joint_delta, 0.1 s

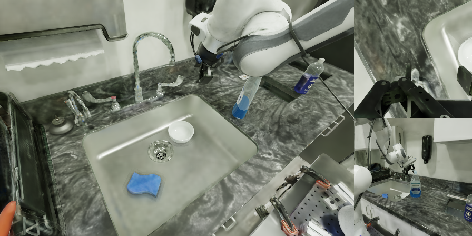R joints 28 13 -17 -122 -26 155 -28, 654 104 158, 43 -18 -88, -76 44 -47, 66. Camera 253 535 492, 54 -46 -70, -59 -80 8

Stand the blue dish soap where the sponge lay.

R521471505552490282458499
